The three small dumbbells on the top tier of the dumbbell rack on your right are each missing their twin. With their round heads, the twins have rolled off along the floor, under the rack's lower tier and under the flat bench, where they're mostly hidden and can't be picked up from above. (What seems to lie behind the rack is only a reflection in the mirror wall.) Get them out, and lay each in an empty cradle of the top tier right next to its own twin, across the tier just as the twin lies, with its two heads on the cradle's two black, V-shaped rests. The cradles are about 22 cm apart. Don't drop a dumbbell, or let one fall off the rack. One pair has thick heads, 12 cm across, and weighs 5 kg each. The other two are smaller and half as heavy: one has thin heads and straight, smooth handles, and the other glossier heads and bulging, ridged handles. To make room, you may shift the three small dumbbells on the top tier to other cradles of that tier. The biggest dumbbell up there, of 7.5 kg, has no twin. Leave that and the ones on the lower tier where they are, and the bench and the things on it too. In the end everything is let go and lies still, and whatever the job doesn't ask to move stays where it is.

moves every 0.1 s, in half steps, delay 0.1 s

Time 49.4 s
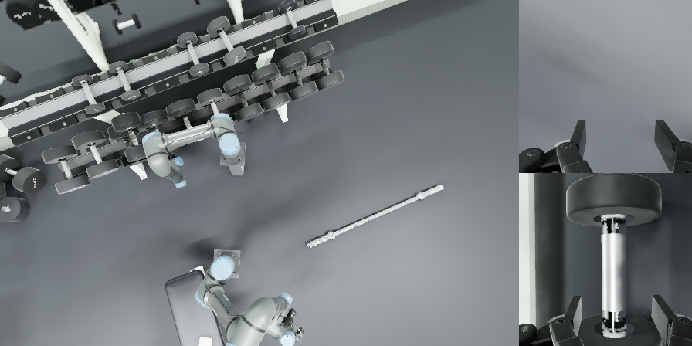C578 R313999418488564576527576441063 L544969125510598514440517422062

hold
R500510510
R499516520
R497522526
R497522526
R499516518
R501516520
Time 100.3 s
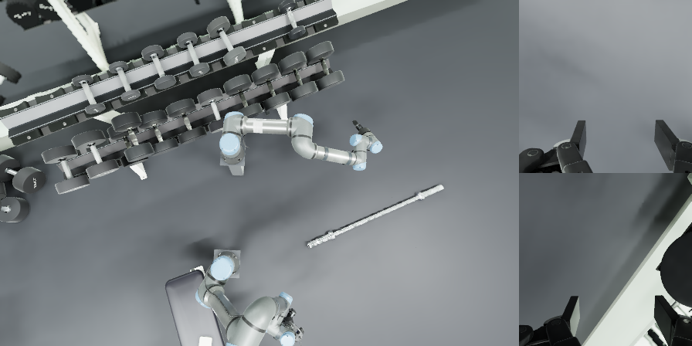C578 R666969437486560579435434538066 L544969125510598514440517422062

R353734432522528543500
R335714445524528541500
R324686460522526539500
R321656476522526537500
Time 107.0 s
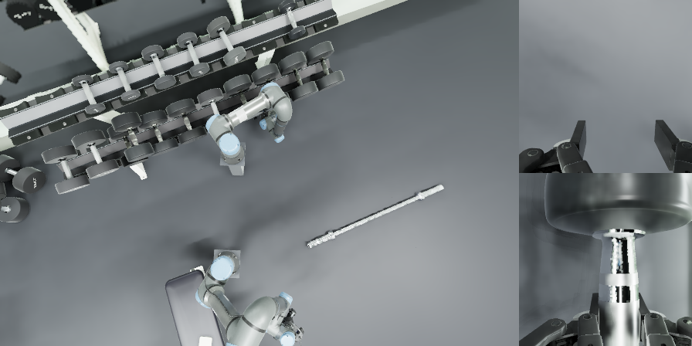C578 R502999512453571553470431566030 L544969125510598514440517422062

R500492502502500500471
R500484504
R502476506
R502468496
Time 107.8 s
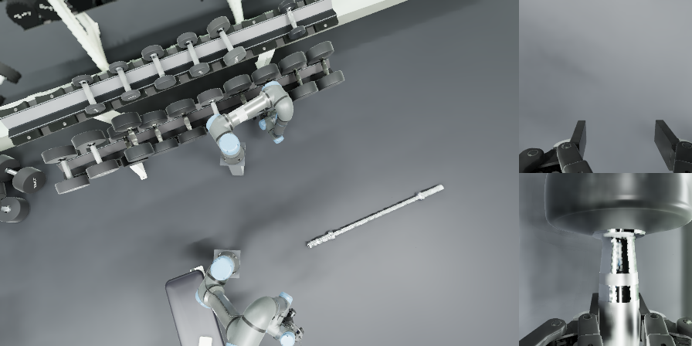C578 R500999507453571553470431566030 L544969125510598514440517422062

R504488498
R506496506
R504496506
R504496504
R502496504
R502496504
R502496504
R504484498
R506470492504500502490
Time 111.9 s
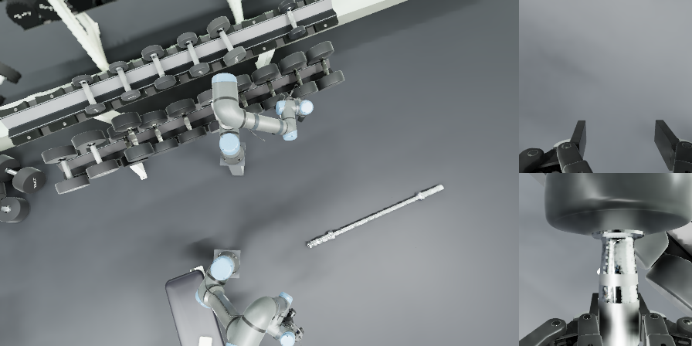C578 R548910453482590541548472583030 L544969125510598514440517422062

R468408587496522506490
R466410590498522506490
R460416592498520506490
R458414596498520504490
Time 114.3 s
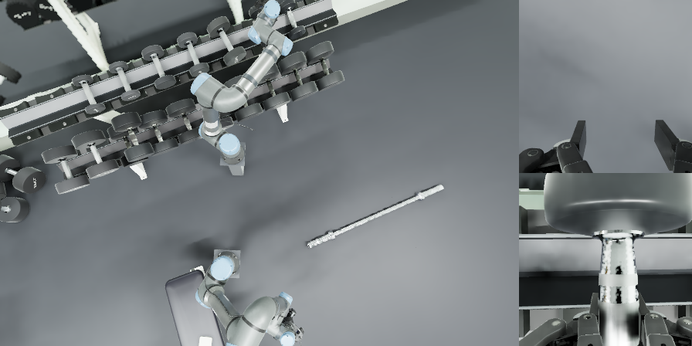C578 R504841543487588545592494538030 L544969125510598514440517422062

R500492506
R502492504
R502492504
R502492504
R500492504
R500492504
R500492504
R500492502
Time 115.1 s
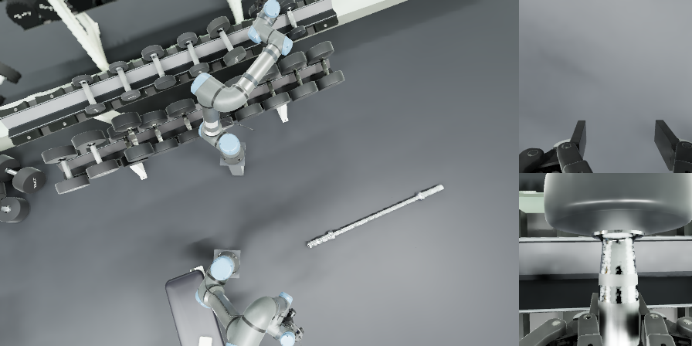C578 R504840544487588545592494538030 L544969125510598514440517422062

R500494502
hold
hold
R498508508
R495518514
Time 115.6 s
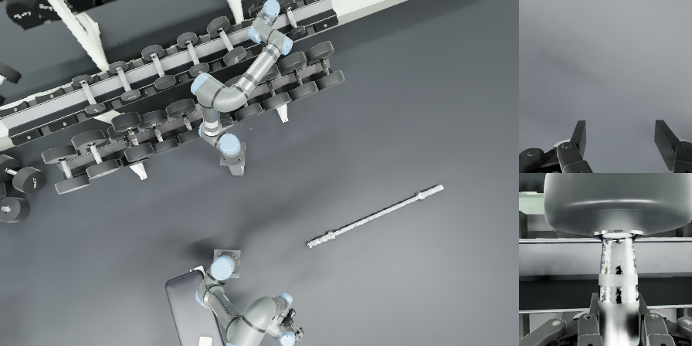C578 R504840544488588546592494538030 L544969125510598514440517422062

R493528518
R493532514
R493530514
R494522510
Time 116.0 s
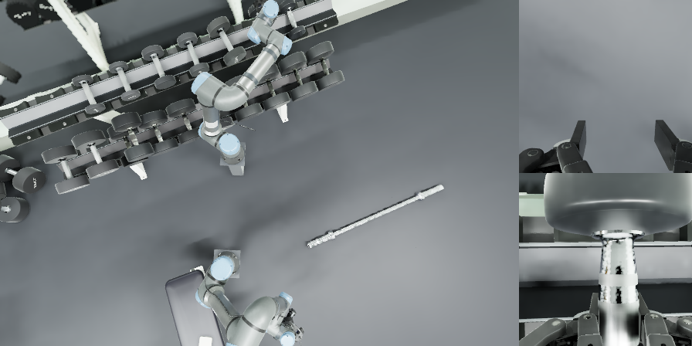C578 R502845547488588546592493538030 L544969125510598514440517422062

R495522512
R497524514
R493532516
R493530516
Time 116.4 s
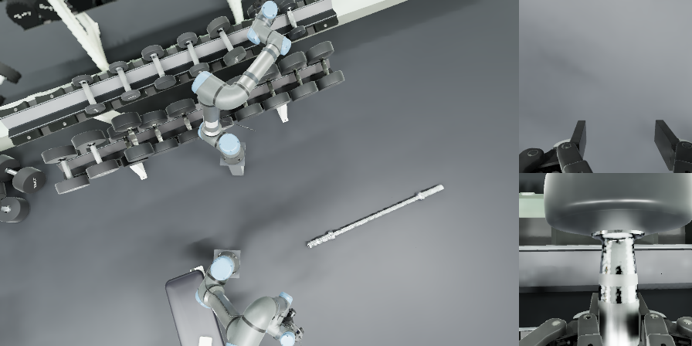C578 R501848550488588546592493538030 L544969125510598514440517422062

R493532514
R497522512
R496526508
R496526508
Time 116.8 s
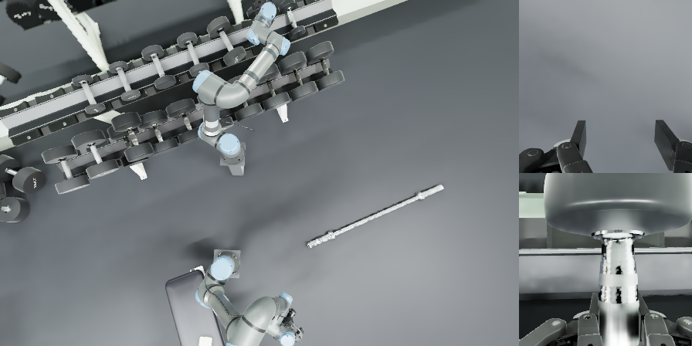C578 R500853552487588546592493538030 L544969125510598514440517422062

R496534508
R498534506
R498536506
R496534506
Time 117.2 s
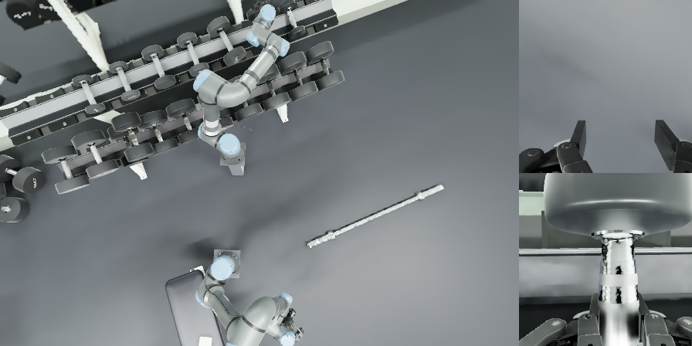C578 R500858554488588546592493538030 L544969125510598514440517422062

R496534508
R496534508
R498526506
R498522504
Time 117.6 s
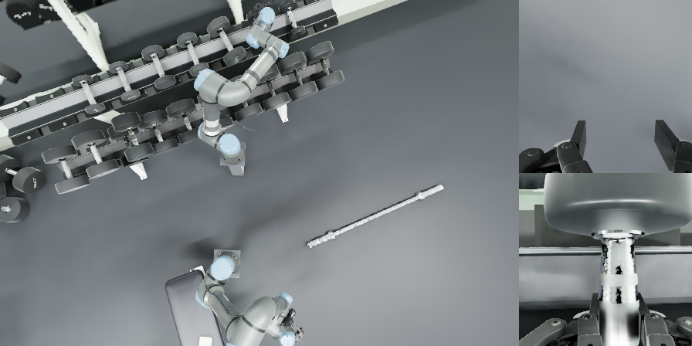C578 R499864555487588546592494538030 L544969125510598514440517422062

R498520504
R498522504
R498518502
R500512500498500500533
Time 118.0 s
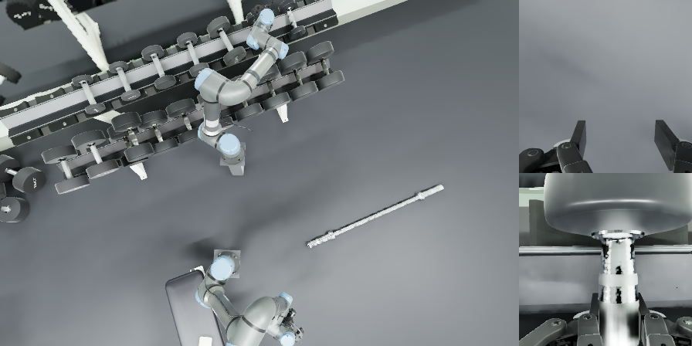C578 R499867556488588546592493538030 L544969125510598514440517422062

R500508500498500500533
R500504500498500500533
R498506498498500500524
R500508496498500500511
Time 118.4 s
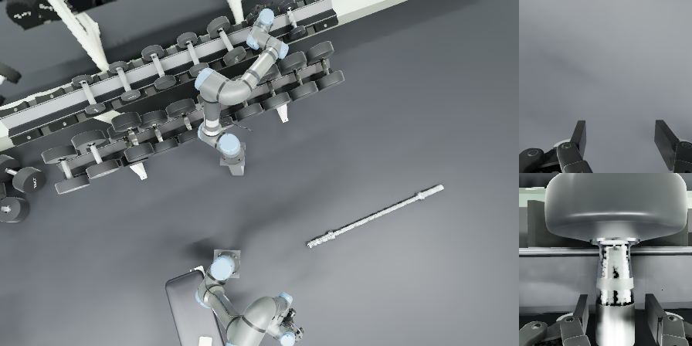C578 R499866556488588546592493538063 L544969125510598514440517422062

R500508496
R500508496
R500510496
R500510496
R500508496
R500508496
R500508496
R502498492
R503486486
R507460476
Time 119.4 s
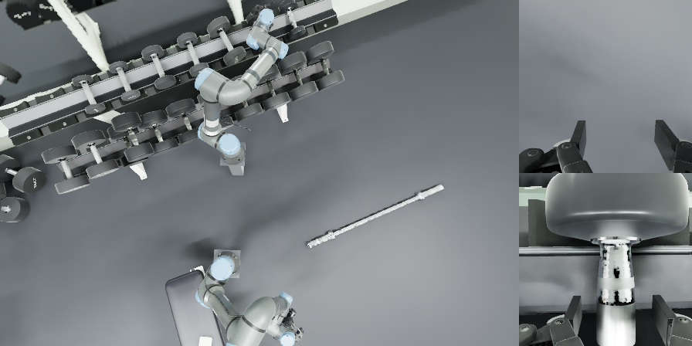C578 R499866555488588545592494538063 L544969125510598514440517422062

R509442470
R512418457
R514404449
R514400447
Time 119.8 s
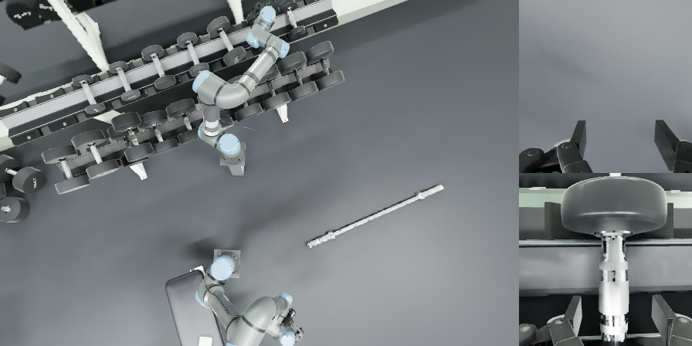C578 R501852548488588545592494538063 L544969125510598514440517422062

R512410451
R509434466
R507450474
R503478488
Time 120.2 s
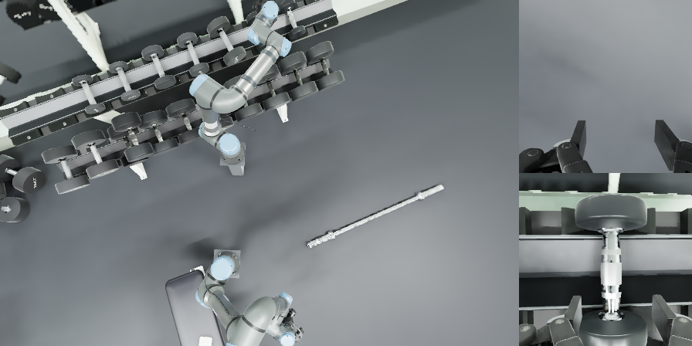C578 R503839541488588545592493538063 L544969125510598514440517422062

R502490494
hold
hold
hold
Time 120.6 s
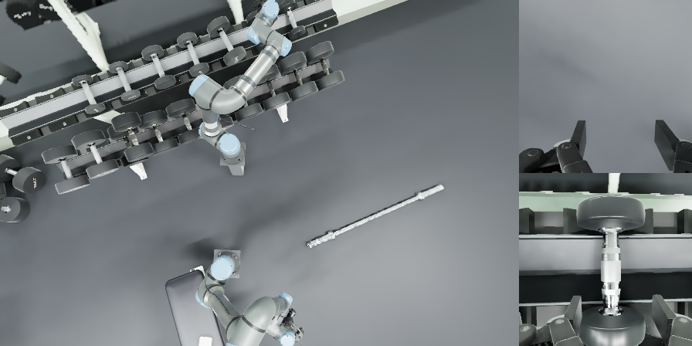C578 R503837540488588545592493538063 L544969125510598514440517422062

hold
hold
hold
hold
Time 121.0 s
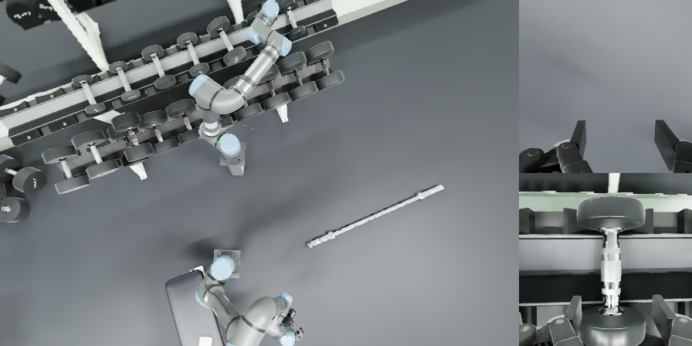C578 R503837540488588545592493538063 L544969125510598514440517422062

hold
hold
hold
hold
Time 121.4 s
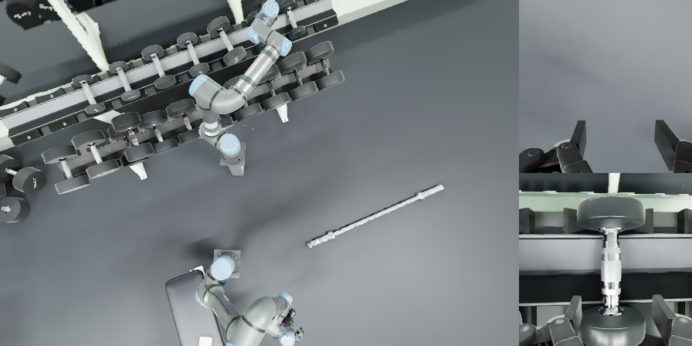C578 R503837540488588545592494538063 L544969125510598514440517422062

hold
hold
hold
hold
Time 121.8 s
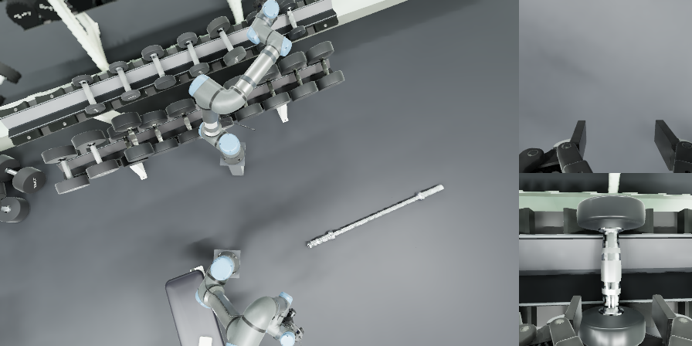C578 R503838540488588545592494538063 L544969125510598514440517422062

done
